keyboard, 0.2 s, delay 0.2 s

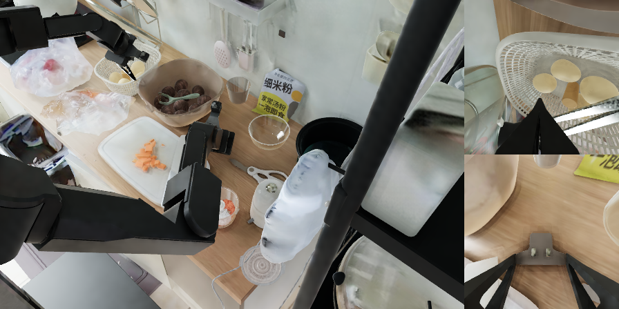R -52 920 791, 14 83 54, 97 1 -25, 79. L -341 848 1103, 14 87 48, -42 49 -76, 0. Camera 940, 0 78 63, 100 0 0

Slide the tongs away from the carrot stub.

R> d17 r21 s7 k1 e2 x19 L> a10 s9
